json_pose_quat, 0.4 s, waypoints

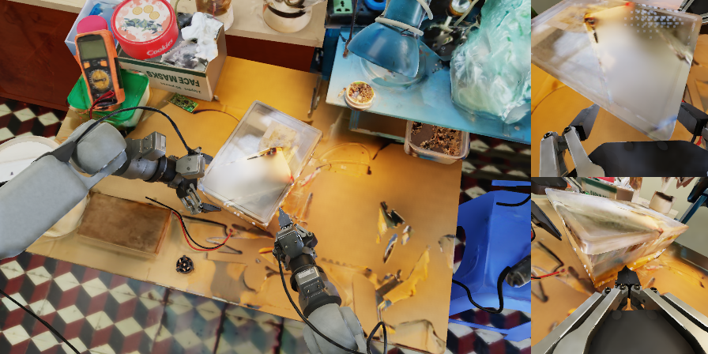R 550 -63 46, 79 45 -42, 57 -79 23, 0. L 571 80 42, 18 -64 -75, -96 -29 1, 100. Camera 244 -103 992, 37 9 -93, 24 -97 0
{"right": {"position": [0.550, -0.063, 0.046], "rotation": [0.070, -0.778, -0.320, -0.536], "gripper": 0.000}, "left": {"position": [0.571, 0.080, 0.042], "rotation": [0.218, 0.751, -0.557, 0.281], "gripper": 0.100}}

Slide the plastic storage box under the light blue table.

{"right": {"position": [0.551, -0.114, 0.046], "rotation": [0.086, -0.769, -0.339, -0.535]}, "left": {"position": [0.556, 0.012, 0.048], "rotation": [0.226, 0.755, -0.538, 0.298]}}
